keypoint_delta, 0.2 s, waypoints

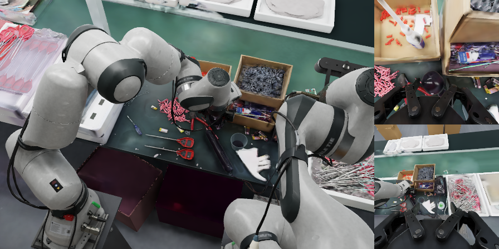R 357 747 514, 10 87 48, 96 4 -27, 89. L 119 1128 724, 6 98 19, 95 0 -31, 79. Camera 1151, 0 85 52, 100 0 0

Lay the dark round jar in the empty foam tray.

R500500500504500499496500501 L500500500495500502504500499
